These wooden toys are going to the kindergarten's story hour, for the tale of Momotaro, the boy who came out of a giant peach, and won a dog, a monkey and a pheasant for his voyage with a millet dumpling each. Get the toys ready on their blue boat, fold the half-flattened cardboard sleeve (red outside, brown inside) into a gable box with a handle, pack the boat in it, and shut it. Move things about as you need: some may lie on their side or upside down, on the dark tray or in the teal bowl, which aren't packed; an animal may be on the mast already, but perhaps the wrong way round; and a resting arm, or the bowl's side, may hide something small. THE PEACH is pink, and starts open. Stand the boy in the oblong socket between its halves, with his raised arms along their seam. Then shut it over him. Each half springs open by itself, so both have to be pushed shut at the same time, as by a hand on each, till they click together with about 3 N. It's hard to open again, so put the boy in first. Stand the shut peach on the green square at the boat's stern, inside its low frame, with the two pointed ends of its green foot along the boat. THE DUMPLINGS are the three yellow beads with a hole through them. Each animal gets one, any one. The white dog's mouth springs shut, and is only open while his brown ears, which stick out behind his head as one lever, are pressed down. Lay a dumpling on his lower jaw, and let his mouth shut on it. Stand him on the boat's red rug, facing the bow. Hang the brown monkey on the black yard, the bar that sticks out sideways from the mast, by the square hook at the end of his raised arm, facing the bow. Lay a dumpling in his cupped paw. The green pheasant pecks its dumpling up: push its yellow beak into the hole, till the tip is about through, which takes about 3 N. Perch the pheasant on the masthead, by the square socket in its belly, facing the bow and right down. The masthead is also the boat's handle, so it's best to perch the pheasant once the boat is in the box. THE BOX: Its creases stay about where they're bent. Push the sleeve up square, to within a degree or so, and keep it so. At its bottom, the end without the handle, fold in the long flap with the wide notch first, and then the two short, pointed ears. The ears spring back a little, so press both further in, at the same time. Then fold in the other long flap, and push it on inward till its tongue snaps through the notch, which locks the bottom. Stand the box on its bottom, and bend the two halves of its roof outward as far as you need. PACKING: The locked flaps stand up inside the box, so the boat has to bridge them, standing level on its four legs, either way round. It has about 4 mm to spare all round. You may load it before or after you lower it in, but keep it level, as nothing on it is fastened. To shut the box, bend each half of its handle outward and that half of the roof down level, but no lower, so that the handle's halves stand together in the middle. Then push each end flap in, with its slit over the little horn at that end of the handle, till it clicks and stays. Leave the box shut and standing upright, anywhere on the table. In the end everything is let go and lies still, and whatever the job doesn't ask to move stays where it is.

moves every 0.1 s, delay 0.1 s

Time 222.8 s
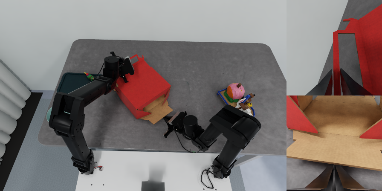C558 R530713350435543563568496573000 L478674415525538589535582455009

R496473519502504501500
R494479523502504501500
R491482527502504501500
R489480530504504502500 L502501499
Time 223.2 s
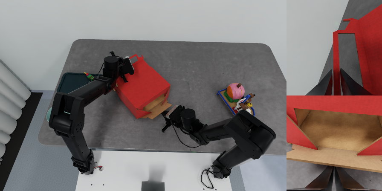C558 R526708355436546562568496573000 L477674416524538590535583456009

R489479530505504503500 L504501499
R491479528505504503500 L505502498
R493480526504504503500 L505503498
R494480524504504503500 L506505497498503500492
